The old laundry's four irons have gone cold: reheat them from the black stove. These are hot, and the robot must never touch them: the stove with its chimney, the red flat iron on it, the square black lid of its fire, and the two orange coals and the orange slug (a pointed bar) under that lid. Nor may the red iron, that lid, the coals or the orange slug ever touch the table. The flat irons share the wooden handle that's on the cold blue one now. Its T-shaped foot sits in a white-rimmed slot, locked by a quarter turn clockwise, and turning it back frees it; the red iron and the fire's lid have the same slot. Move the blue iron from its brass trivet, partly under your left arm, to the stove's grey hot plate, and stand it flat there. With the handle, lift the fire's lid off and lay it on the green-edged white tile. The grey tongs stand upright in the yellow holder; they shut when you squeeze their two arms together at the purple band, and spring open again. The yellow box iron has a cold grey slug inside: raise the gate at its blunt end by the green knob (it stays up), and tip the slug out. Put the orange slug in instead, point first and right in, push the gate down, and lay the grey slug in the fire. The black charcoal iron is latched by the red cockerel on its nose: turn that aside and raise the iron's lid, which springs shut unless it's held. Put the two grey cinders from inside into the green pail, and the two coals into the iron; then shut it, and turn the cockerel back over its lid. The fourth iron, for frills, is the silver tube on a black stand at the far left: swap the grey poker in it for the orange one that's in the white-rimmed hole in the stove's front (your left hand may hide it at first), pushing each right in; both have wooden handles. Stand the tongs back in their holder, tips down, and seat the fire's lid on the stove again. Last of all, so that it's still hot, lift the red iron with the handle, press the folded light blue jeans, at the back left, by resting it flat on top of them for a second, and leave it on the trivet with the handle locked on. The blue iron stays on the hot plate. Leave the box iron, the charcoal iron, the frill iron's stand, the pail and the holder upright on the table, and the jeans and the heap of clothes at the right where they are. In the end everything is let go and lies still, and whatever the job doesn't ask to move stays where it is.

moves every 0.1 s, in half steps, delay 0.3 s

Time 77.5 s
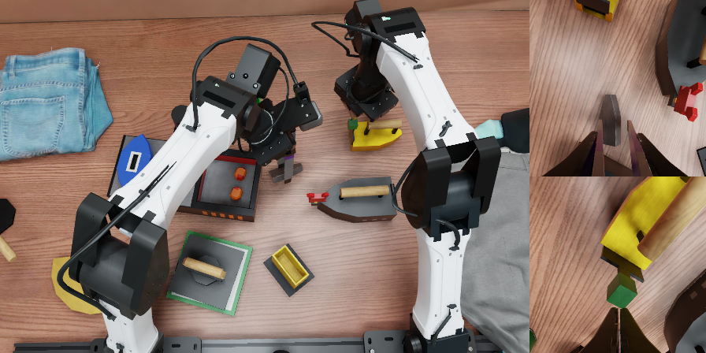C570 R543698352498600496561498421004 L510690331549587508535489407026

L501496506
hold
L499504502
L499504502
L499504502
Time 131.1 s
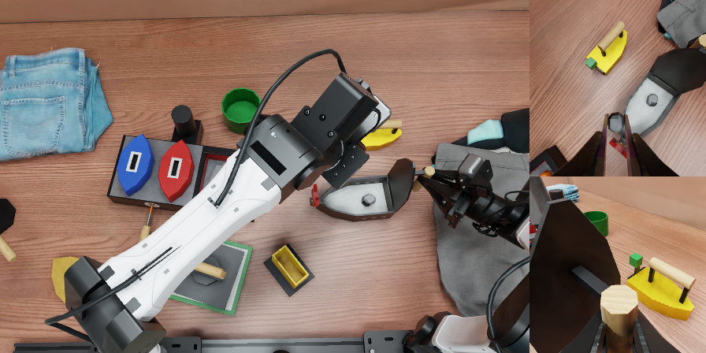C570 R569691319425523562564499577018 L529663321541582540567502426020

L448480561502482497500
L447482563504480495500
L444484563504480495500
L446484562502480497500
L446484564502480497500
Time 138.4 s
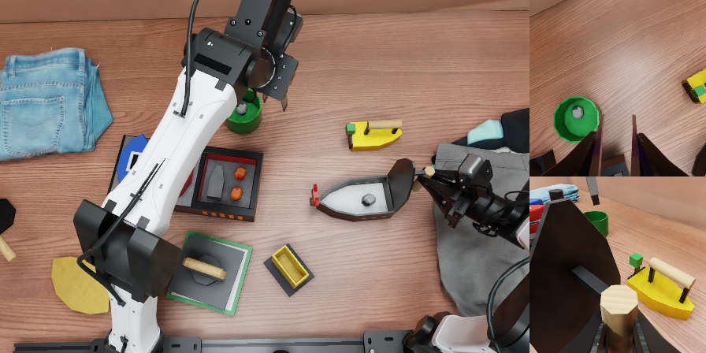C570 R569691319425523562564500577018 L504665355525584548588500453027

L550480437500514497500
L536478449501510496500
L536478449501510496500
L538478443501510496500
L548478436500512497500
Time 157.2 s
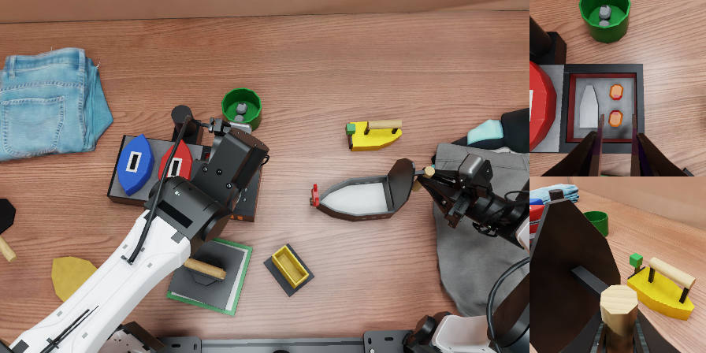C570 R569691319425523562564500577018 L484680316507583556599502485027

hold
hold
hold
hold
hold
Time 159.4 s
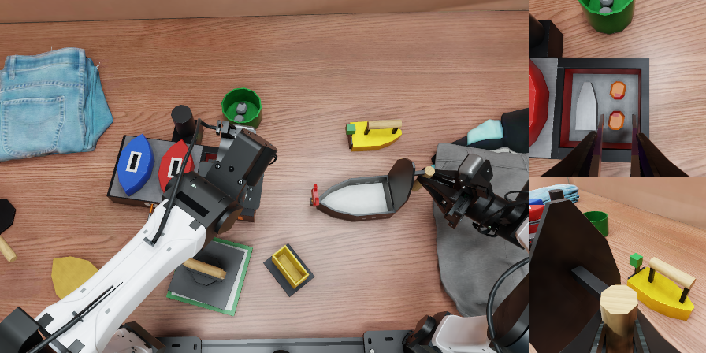C570 R569691319425523562564500577018 L485687318502585552599505487027

L502512501
L502506501
hold
hold
hold
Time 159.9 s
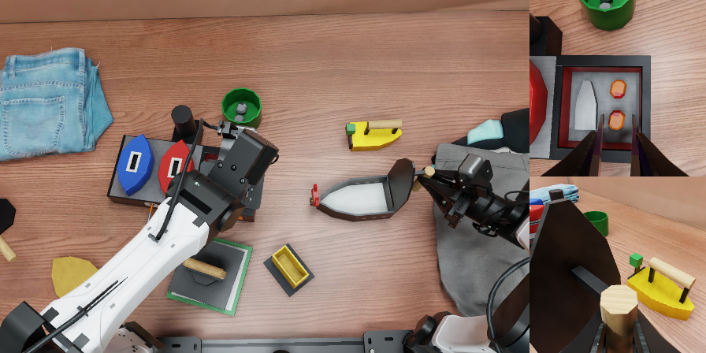C570 R569691319425523562564500577018 L485689318502586551599506487027

hold
L500498500500502500487
L500498500500502500487
L500498500500502500493
L500498500500502500494
L502498501500502500494
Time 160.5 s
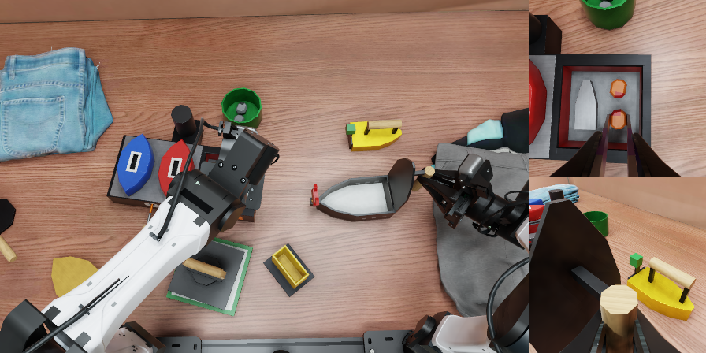C570 R569691319425523562564500577018 L485689318501586551599506487021

L500498500500502500494
L500498500500500500504
hold
L497476498505500496500
L495452494512500491500
L489420484519500485500
L484396478525500481500
L480388470529500479500
L479388469530502477500
L519400482515504494500
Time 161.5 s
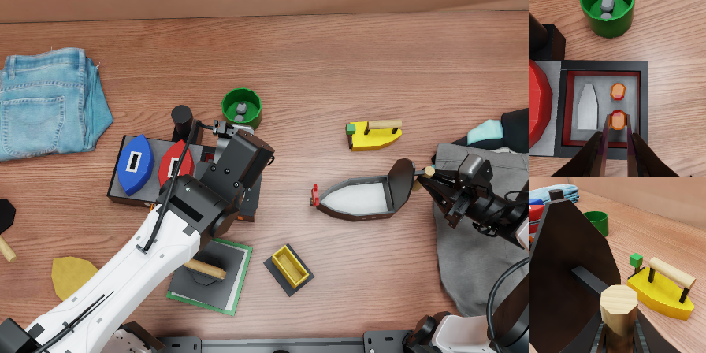C570 R569691319425523562564500577018 L484680316506582557599502487020

L560416493496506512500
L591446509495514514500
L592468515500518507500
L565482507500518503500
L569484505502522501500
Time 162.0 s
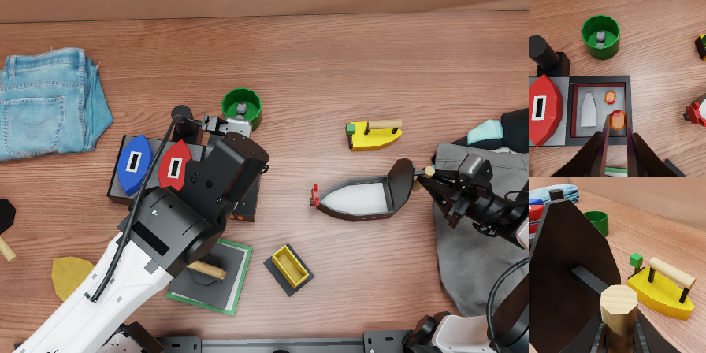C570 R569691319425523562564500577018 L491662313511578561598501480020

L577488501502528501500
L580492498500530500500
L586492500498534499500
L591488499500536497500
L588488497500536497500
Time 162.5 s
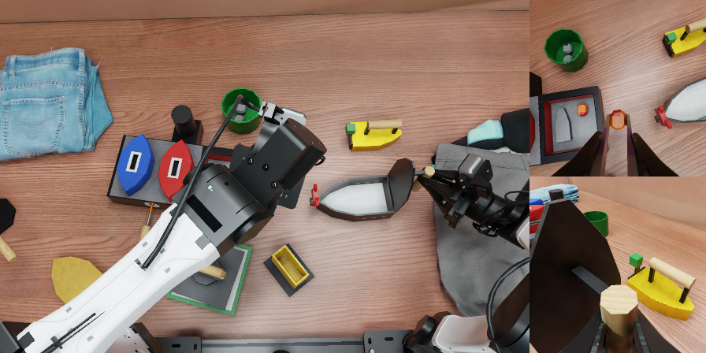C570 R569691319425523562564500577018 L505662314518580558594504466020

L589490495500536497500
L592490495500538497500
L588490497500536497500
L589492495498538499500
L593492493497538498500
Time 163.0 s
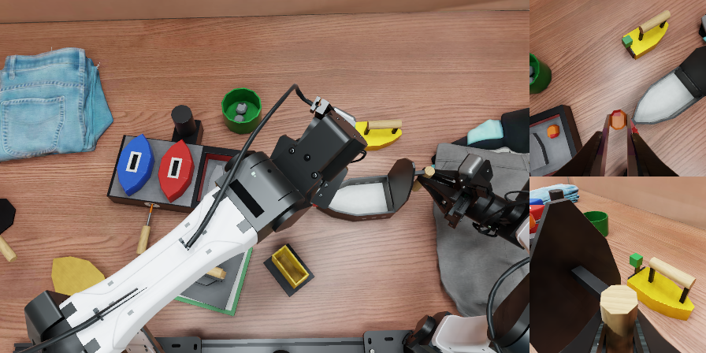C570 R569691319425523562564500577018 L520662314528580552586504449020

L586494490497536498500
L582508487496536499500
L581518489497536500500
L567536491496530502500
L547546491496522502500
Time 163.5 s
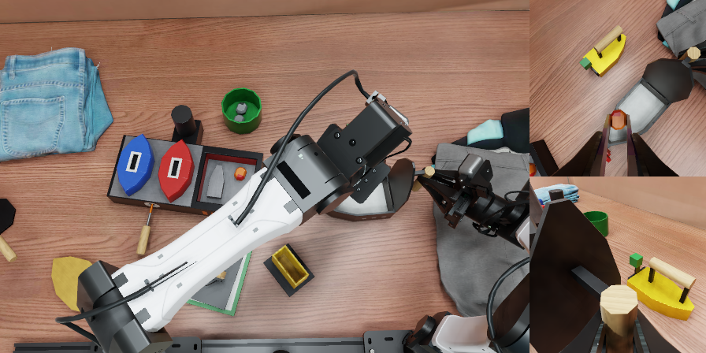C570 R569691319425523562564500577018 L537662315538581545573503432020

L533540493497514500500
L519538492497510500500
L511548488495508504500
L507550488492506504500
L506544489493504502500
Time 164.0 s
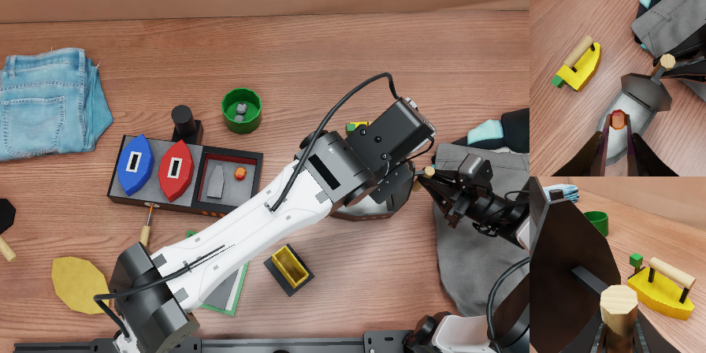C570 R569691319425523562564500577018 L547668316544581539563503423020

L507538490493504502500
L504536491495504504500
L506536492495502504500
L503538492495502504500
L503534492495502504500
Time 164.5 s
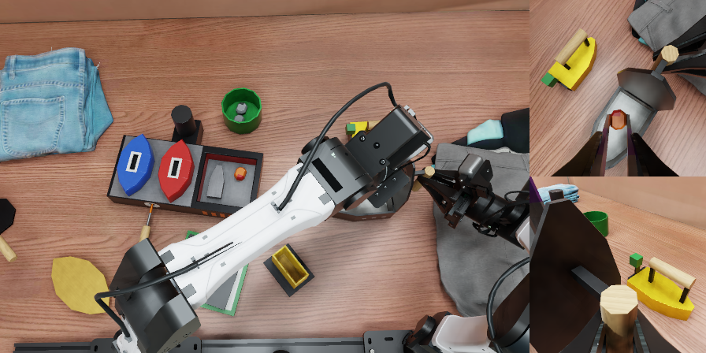C570 R569691319425523562564500577018 L547674316543582537562503422020

L503528490495502504500
L504522491
L503520492
L503520492
L504520491
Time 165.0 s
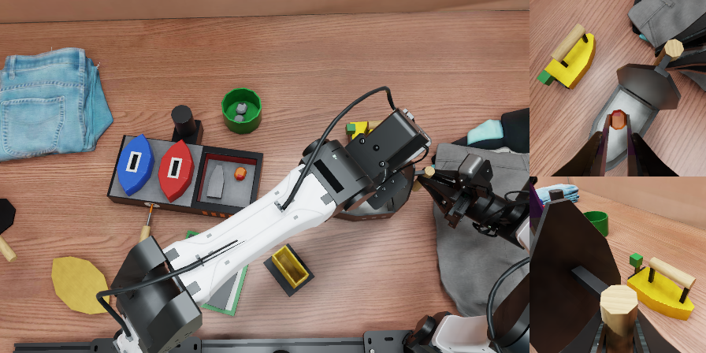C570 R569691319425523562564500577018 L547676316543583537562503422020

L503518492
L503510492
L502502497
hold
hold
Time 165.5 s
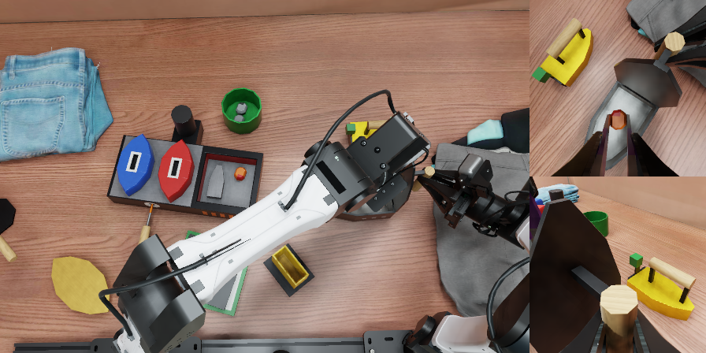C570 R569691319425523562564500577018 L547679315542584535562502421020

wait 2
L504518498498502503500
L508536496495502506500
L510548497494502508500
L509550502494502508500
L508546506495500506500
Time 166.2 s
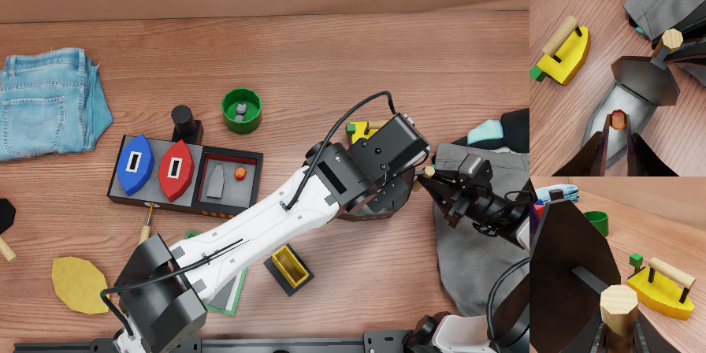C570 R569691319425523562564500577018 L548680314542584534561502421020

L507546508496500505500
L505528506
L500514503
L497504500499500502514
L497504500500500500506
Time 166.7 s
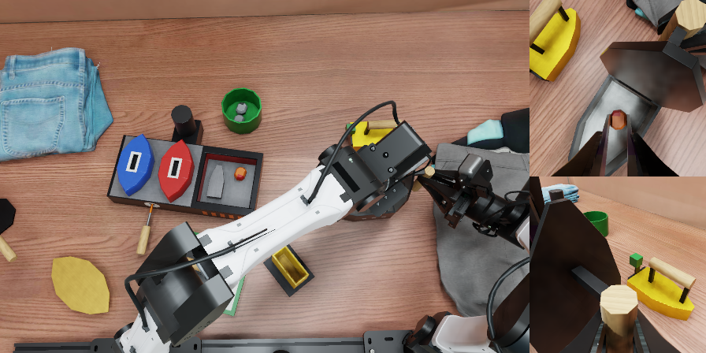C570 R569691319425523562564500577018 L550690315538587531560502420020

L497504500
L497502500
hold
hold
hold
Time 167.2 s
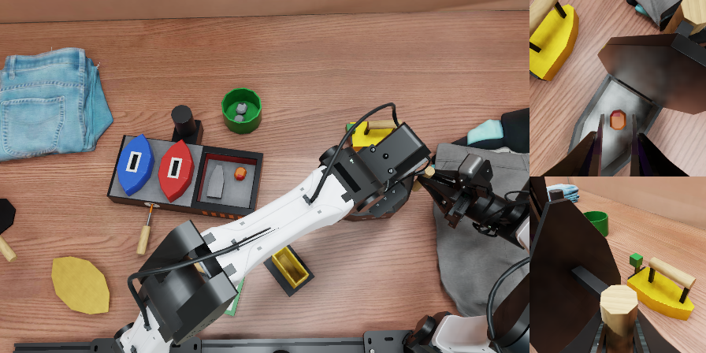C570 R569691319425523562564500577018 L550691315538587530560502420027

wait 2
L496478499502500497500
L494456498505500494500
L489422494508500489500
L484390491512500484500
L481358488517500478500
L480346487521500473500
L472354497513494482500
L462368507508490493500
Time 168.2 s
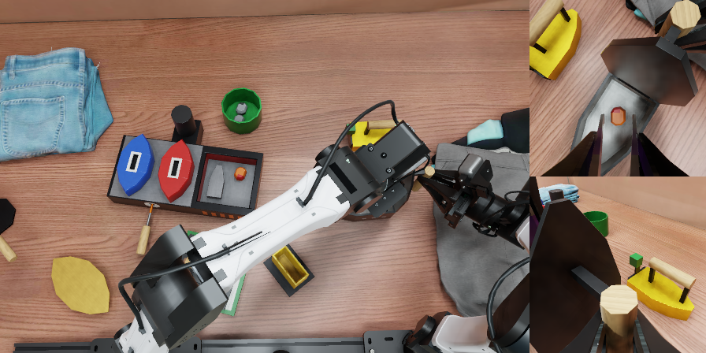C570 R569691319425523562564500577018 L549683314541585533560502420027

L449404521506480495500
L432434536509472492500
L408464538506464495500
L424470528505470496500
L425470526506470495500
